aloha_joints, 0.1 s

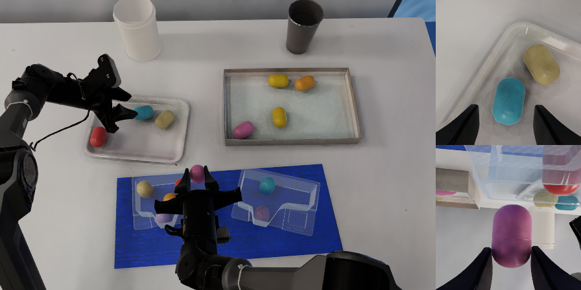R joints 78 115 -63 -85 58 -53, 286 51 115, 90 8 -43, -13 99 -9, 31. L joints 8 127 -92 -50 59 103, 480 221 66, 24 -60 -76, -93 -37 0, 45. Camera 9 1 855, 42 1 -91, 0 -100 -1
[0.136, 2.217, -1.603, -0.866, 1.032, 1.800, 0.45, 1.359, 2.012, -1.106, -1.486, 1.010, -0.932, 0.31]

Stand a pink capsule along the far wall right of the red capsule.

[0.136, 2.217, -1.603, -0.866, 1.032, 1.800, 0.46, 1.357, 2.061, -1.095, -1.516, 0.991, -0.858, 0.26]
